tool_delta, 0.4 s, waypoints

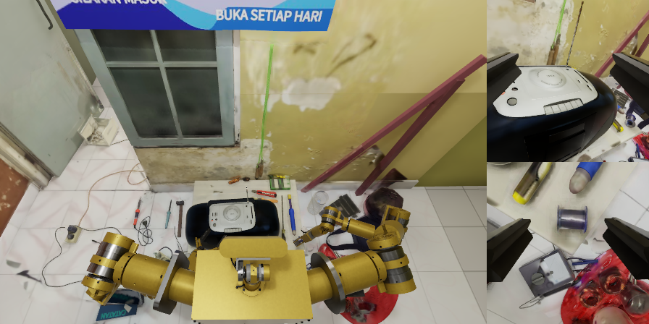R 350 1517 489, -11 98 17, 82 0 57, 73. L -116 1290 450, 49 13 86, 85 -28 -44, 87. Camera 1787, 1 83 56, 100 -1 0

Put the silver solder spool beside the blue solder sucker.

R503501488500501500501 L500500500500500500502
